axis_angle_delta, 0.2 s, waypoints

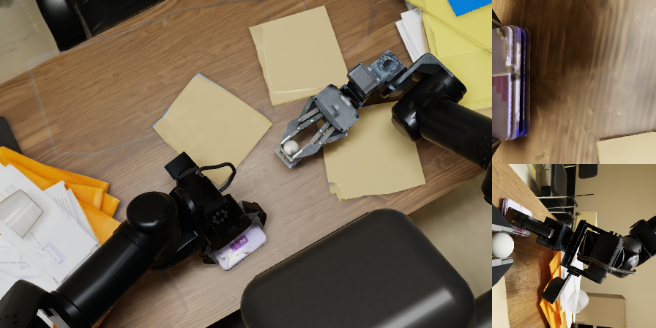R 302 -124 99, -19 97 -11, 98 20 2, 25. L 205 40 13, -40 -7 -91, 16 -99 1, 98. Camera 159 48 1157, 14 -8 -99, -48 -88 0

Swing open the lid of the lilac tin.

right position: 0.0 0.0 0.0; rotation: -0.75 0.66 0.09 0.1; gripper: 1.2
left position: 0.2 0.1 0.1; rotation: 0.57 -0.81 -0.12 0.3; gripper: 9.0
